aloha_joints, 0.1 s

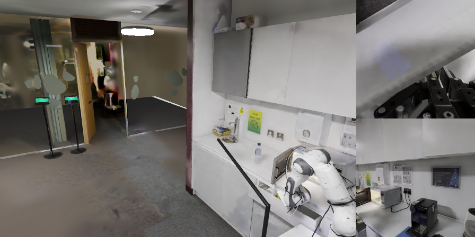R joints -66 -29 138 -151 7 187 97, 424 -234 -118, 14 -36 -92, 88 -38 29, 12. Camera -409 1308 1060, 84 -47 -27, -49 -87 0
[-1.145, -0.502, 2.405, -2.637, 0.122, 3.271, 1.694, 0.14]

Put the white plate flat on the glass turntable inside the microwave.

[-0.978, -0.397, 2.274, -2.681, 0.254, 3.172, 1.822, 0.00]
